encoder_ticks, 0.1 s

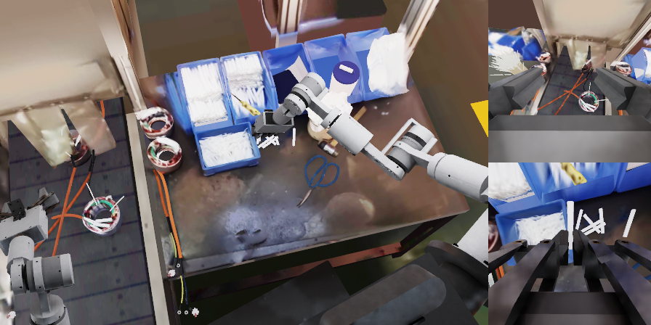R joints 140 -87 -95 -53 13 81 45, 709 -191 113, 31 9 -95, -36 -91 -21, 5. L joints 59 83 -91 -117 1 98 -17, 700 478 387, 76 0 -65, -3 -100 -3, 74. Torso joints 44. Base. Camera 108 181 1506, 35 -18 -92, -46 -89 0
3644,1060,963,1441,2193,2975,2562,5,2719,2990,1008,716,2058,3169,1858,74,44,0,0,2048

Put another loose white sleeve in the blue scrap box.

3626,1054,944,1388,2207,2958,2521,2,2719,2990,1008,716,2058,3169,1858,74,44,0,0,2048
